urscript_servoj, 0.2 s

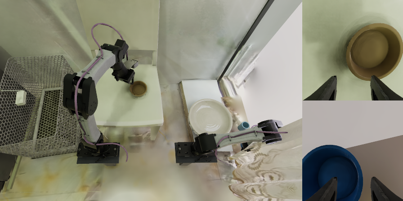R joints -83 163 68 43 5 19, 41 -708 97, -1 -62 -79, -97 20 -14, 37. L joints -18 105 88 -66 14 12, 338 100 465, 3 -26 -96, -51 -84 21, 38. Camera -172 -3 1232, 46 -2 -89, -1 -100 2
servoj([-1.4536, 2.8494, 1.1873, 0.7517, 0.0888, 0.3362]) # right
rq_move(148) # right
servoj([-0.3144, 1.8341, 1.5381, -1.1601, 0.2430, 0.2036]) # left
rq_move(147) # left

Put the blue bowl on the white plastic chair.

servoj([-1.4638, 2.9858, 1.2983, 0.7752, 0.0775, 0.3325]) # right
rq_move(147) # right
servoj([-0.3308, 1.8767, 1.4338, -0.9803, 0.2443, 0.1878]) # left
rq_move(146) # left
